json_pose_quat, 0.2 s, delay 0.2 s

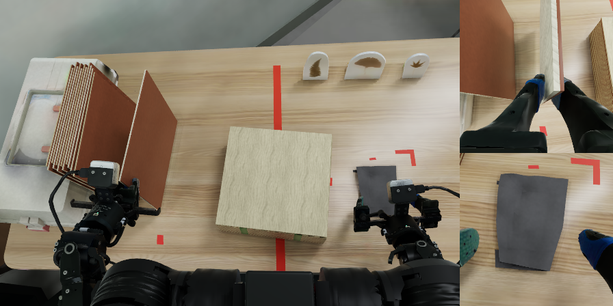R 244 -240 43, 74 4 -67, 8 -100 3, 94. L 238 275 203, 77 -11 -63, -11 -99 4, 5. Camera 1 5 928, 37 10 -92, 2 -99 -11
{"right": {"position": [0.244, -0.240, 0.043], "rotation": [0.003, -0.912, -0.040, -0.408], "gripper": 0.094}, "left": {"position": [0.238, 0.275, 0.203], "rotation": [0.041, 0.902, -0.044, 0.427], "gripper": 0.005}}

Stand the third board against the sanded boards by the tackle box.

{"right": {"position": [0.244, -0.240, 0.044], "gripper": 0.095}, "left": {"position": [0.243, 0.292, 0.212], "rotation": [0.045, 0.909, 0.005, 0.414], "gripper": 0.000}}
